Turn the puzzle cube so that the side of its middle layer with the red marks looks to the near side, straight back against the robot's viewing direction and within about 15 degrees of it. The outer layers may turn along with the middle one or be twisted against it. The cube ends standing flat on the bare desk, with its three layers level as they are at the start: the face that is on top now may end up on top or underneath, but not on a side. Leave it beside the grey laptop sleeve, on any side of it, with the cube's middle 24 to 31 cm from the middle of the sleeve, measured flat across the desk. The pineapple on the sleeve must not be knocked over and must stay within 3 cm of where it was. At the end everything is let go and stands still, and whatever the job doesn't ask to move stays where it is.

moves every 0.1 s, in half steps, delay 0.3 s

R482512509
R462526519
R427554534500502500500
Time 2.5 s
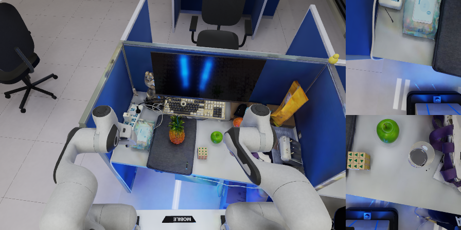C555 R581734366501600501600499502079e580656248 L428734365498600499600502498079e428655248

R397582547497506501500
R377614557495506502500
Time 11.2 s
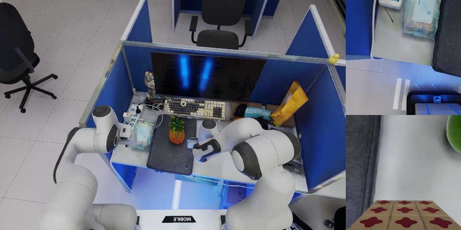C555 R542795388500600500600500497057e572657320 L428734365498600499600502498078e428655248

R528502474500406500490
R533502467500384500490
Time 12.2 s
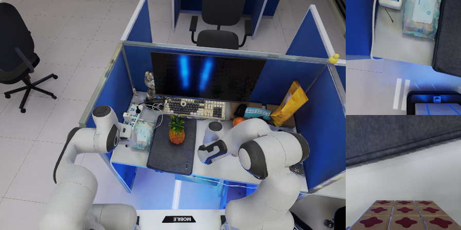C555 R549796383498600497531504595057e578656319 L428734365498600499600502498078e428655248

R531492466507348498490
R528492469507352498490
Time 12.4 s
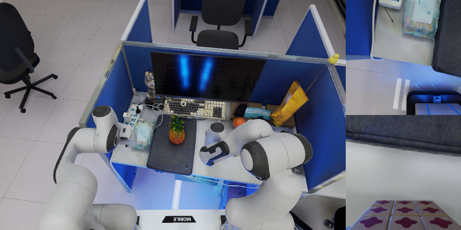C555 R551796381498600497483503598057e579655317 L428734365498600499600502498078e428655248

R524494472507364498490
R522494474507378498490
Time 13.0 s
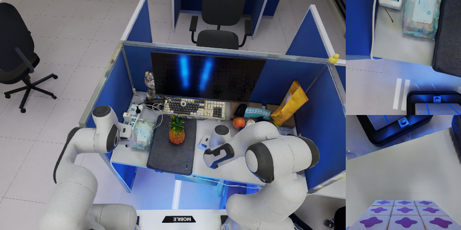C555 R555796377498600497406499534057e582654315 L428734365498600499600502498078e428655248

R505528487506468500490
R502538488504480501490
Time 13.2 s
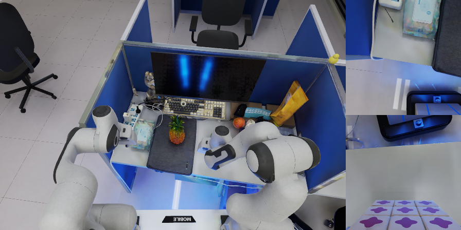C555 R556796377499600497402500520057e582654315 L428734365498600499600502498078e428655248

R500548487501490503490
R494552487
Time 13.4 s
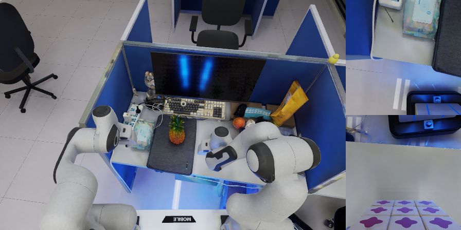C555 R557796377501600499400501506057e583654315 L428734365498600499600502498078e428655248

R488552492
R486550497
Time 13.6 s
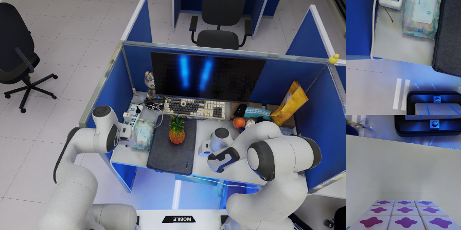C555 R558798376502600500400502501057e584655317 L428734365498600499600502498078e428655248

R487546502
R487542502
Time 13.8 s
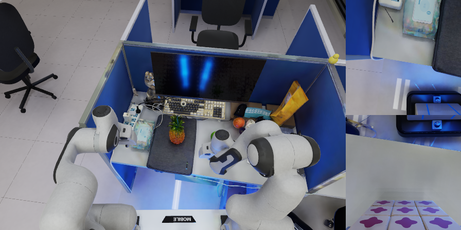C555 R558801375502600499400502501057e585656320 L428734365498600499600502498078e428655248

R487536500
R489532501
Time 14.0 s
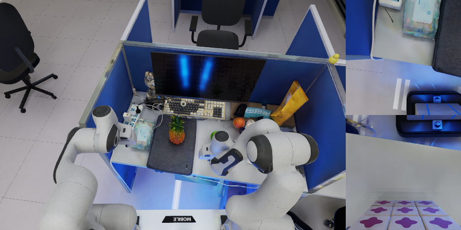C555 R558804375502600499400502501057e585658323 L428734365498600499600502498078e428655248

R490528499
R490524499
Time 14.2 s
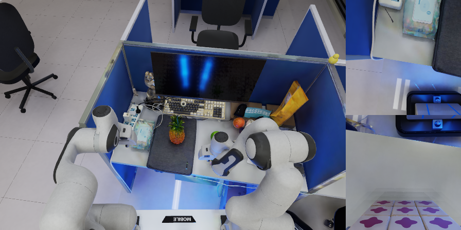C555 R558807375502600499400502501057e585660326 L428734365498600499600502498078e428655248

R490522499
R490522499
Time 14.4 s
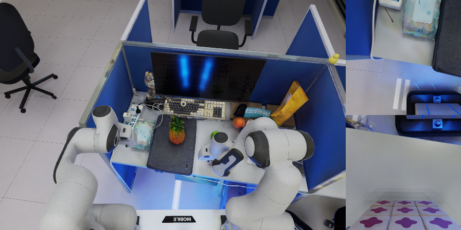C555 R558808375501600499400501501057e585661328 L428734365498600499600502498078e428655248

R490516499
R491508497
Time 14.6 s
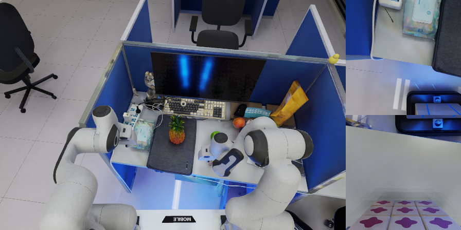C555 R558809375501600499400502501057e585661329 L428734365498600499600502498078e428655248

R491506497
R491506497
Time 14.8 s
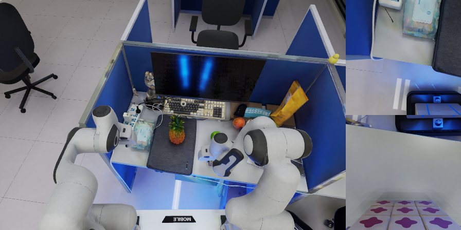C555 R558809375502600499400502501057e585662329 L428734365498600499600502498078e428655248

R491506497
R491506497
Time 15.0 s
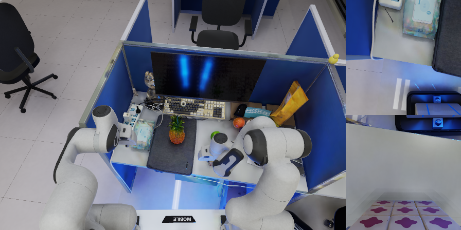C555 R558810376501600499400501501057e585662330 L428734365498600499600502498078e428655248

R489506494
R491506495
R493508495
R497506497
R499506497
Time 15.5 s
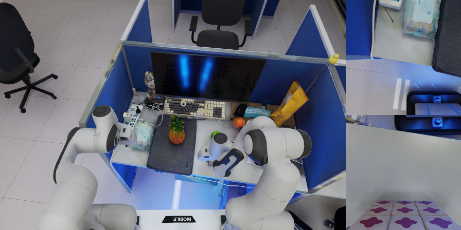C555 R557810375501600500400501501057e585662330 L428734365498600499600502498078e428655248

R499504496
R501504496
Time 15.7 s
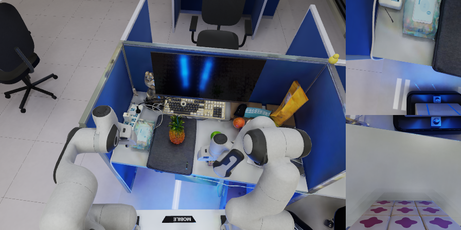C555 R557810375500600500400500501057e585662330 L428734365498600499600502498078e428655248

R501504496499500502521
R501504496499500502521
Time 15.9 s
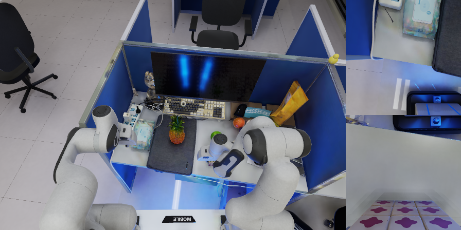C555 R557810375500600500400500501057e585662330 L428734365498600499600502498078e428655248

R501504496497500501521
hold
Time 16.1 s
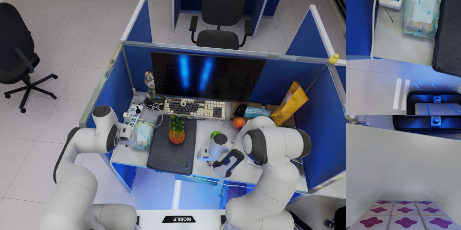C555 R557810375500600500400500501057e585662330 L428734365498600499600502498078e428655248

hold
R502496505
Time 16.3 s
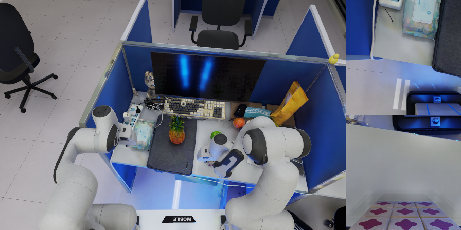C555 R556811375500600500400500502078e585663331 L428734365498600499600502498078e428655248

R502494505
R502478505
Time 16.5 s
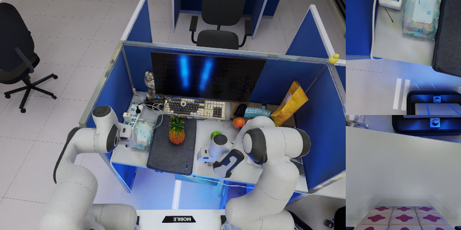C555 R556811374500600499400500502078e585663331 L428734365498600499600502498078e428655248

R501462504
R504430501
R507402498
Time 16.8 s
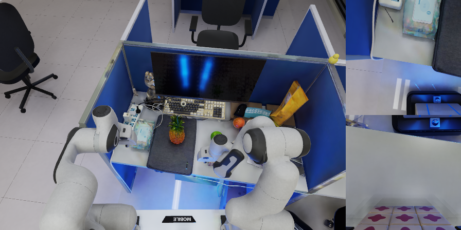C555 R556811375499600499400499502078e586663331 L428734365498600499600502498078e428655248

R514380490503498492500
R522370480504496489500
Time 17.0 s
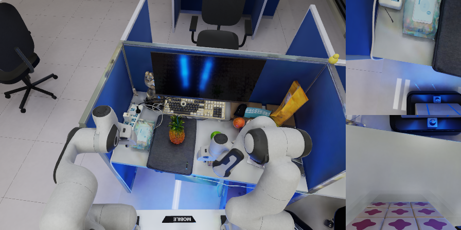C555 R555809376497600499400497502078e587662329 L428734365498600499600502498078e428655248

R528390469503496486500
R531412466503496484500e376454343
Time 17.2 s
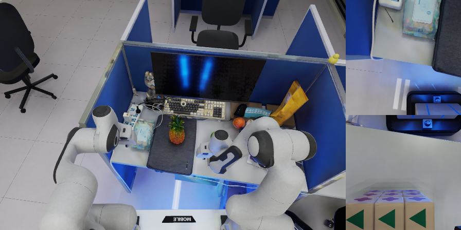C555 R553801379494600498400494503078e587658323 L428734365498600499600502498078e428655248

R530444468501496484500
R527470471503498486500
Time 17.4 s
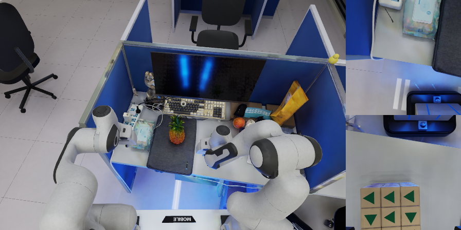C555 R553792379493600499400493503078e582653313 L428734365498600499600502498078e428655248

R523490476499500489500
R516500478
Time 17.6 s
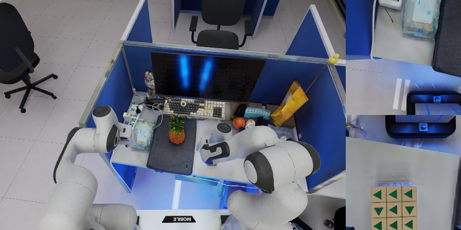C555 R554787378495600500400495502078e576651305 L428734365498600499600502498078e428655248

R514502479
R510502482
